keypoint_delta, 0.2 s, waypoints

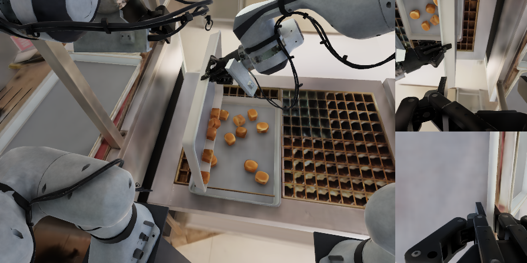R -34 603 649, -80 58 15, -57 -81 11, 12. L -144 322 491, 11 89 45, -99 4 16, 88. Camera 719, -8 82 57, 99 10 0

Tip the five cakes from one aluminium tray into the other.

R512503498481474505497491502
